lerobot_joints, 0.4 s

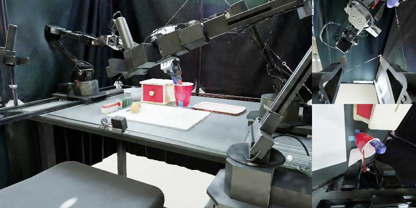R joints 3 29 -17 -33 95 -5, 90 -33 154, 56 -22 -80, 82 26 50, 29. L joints 5 -55 68 -5 -16 -3, 31 172 293, 9 -100 0, 99 9 -14, 63. Camera -985 -524 287, 85 48 -22, 50 -87 0
{"right_j1.pos": 3.3, "right_j2.pos": 28.7, "right_j3.pos": -16.9, "right_j4.pos": -32.7, "right_j5.pos": 94.6, "right_j6.pos": -5.4, "right_grip.pos": 45, "left_j1.pos": 5.1, "left_j2.pos": -54.9, "left_j3.pos": 68.4, "left_j4.pos": -4.5, "left_j5.pos": -15.6, "left_j6.pos": -3.1, "left_grip.pos": 100}

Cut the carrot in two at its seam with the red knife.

{"right_j1.pos": 3.3, "right_j2.pos": 30.0, "right_j3.pos": -16.6, "right_j4.pos": -32.7, "right_j5.pos": 95.0, "right_j6.pos": -4.9, "right_grip.pos": 45, "left_j1.pos": 5.1, "left_j2.pos": -54.9, "left_j3.pos": 68.4, "left_j4.pos": -4.5, "left_j5.pos": -15.6, "left_j6.pos": -3.1, "left_grip.pos": 100}
